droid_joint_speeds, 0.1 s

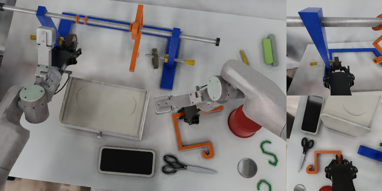R joints 74 36 -102 -89 23 24 52, 373 -74 15, -10 33 -94, 95 30 0, 12. L joints 1 40 12 -106 -54 34 22, 519 292 73, 84 -6 -54, -3 -100 6, 18. Camera 129 14 1100, 25 3 -97, 13 -99 0

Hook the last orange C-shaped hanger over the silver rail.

[0.16, 0.14, 0.06, -0.23, 0.05, 0.15, 0.13, 1.00, 0.00, 0.00, 0.00, 0.00, 0.00, 0.00, 0.00, 0.56]
